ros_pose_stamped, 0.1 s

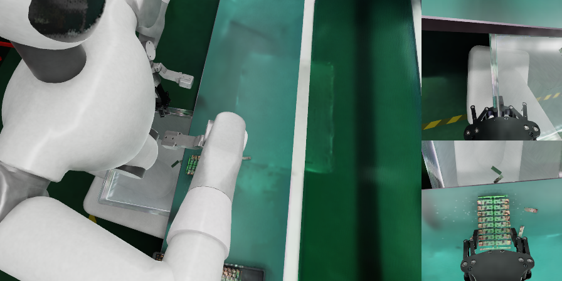R 236 31 65, -14 -2 -99, -10 100 0, 64. L 3 218 -65, 33 -26 -91, 13 -94 31, 3. Camera 308 -167 842, -11 33 -94, 95 32 0
right_pose: {position: {x: 0.2363, y: 0.0310, z: 0.0651}, orientation: {x: 0.048, y: -0.996, z: 0.005, w: 0.071}}
right_gripper: {position: 0.0642}
left_pose: {position: {x: 0.0029, y: 0.2185, z: -0.0647}, orientation: {x: 0.973, y: 0.092, z: 0.154, w: 0.146}}
left_gripper: {position: 0.0028}

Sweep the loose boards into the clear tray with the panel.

right_pose: {position: {x: 0.2679, y: 0.0223, z: 0.0660}, orientation: {x: 0.043, y: -0.997, z: 0.006, w: 0.059}}
right_gripper: {position: 0.0237}
left_pose: {position: {x: 0.0029, y: 0.2186, z: -0.0648}, orientation: {x: 0.973, y: 0.092, z: 0.154, w: 0.146}}
left_gripper: {position: 0.0000}
